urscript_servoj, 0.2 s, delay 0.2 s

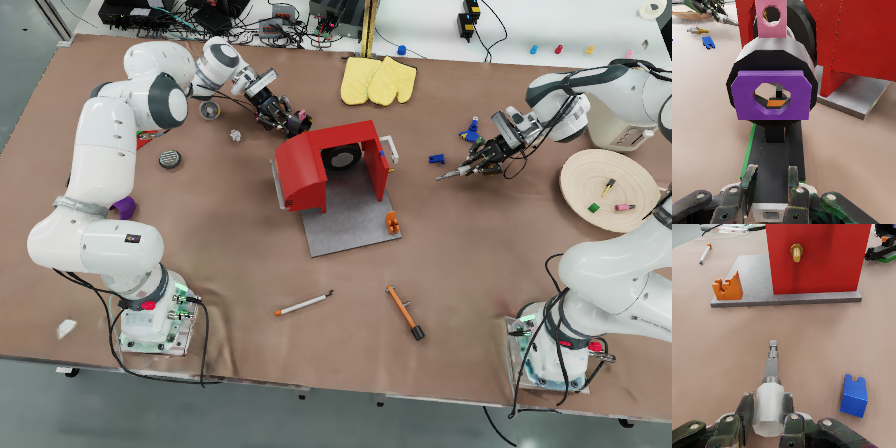R joints -30 33 33 -123 38 122 -137, 459 -324 65, -32 73 -60, 93 38 -3, 24. L joints 0 65 -12 -65 -41 94 134, 597 252 26, -48 -73 -49, -83 55 1, 26. Camera -283 28 1110, 44 3 -90, 9 -100 1
servoj([-0.5216, 0.5698, 0.5731, -2.1500, 0.6713, 2.1369, -2.3949]) # right
rq_move(182) # right
servoj([0.0055, 1.1418, -0.2099, -1.1331, -0.7120, 1.6397, 2.3406]) # left
rq_move(176) # left

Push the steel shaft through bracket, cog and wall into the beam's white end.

servoj([-0.5473, 0.5268, 0.5859, -2.1592, 0.6877, 2.0829, -2.3772]) # right
rq_move(254) # right
servoj([0.0015, 1.1609, -0.2083, -1.1115, -0.7008, 1.6406, 2.3535]) # left
rq_move(255) # left
